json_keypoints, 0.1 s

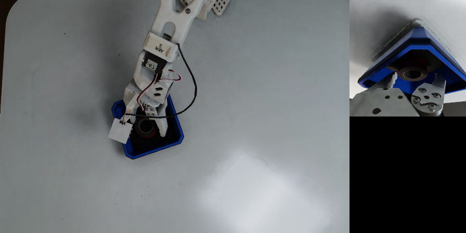R 245 -141 28, 46 -29 -84, 51 86 -2, 54. Camera 346 -73 679, -17 -1 -99, 6 100 -2
{"arm": {"points": [190.4, -105.8, 128.7, 226.2, -172.6, 28.6, 264.0, -109.0, 27.0]}}

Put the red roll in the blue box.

{"arm": {"points": [190.4, -106.1, 146.3, 223.0, -171.5, 44.0, 261.3, -107.1, 42.5]}}
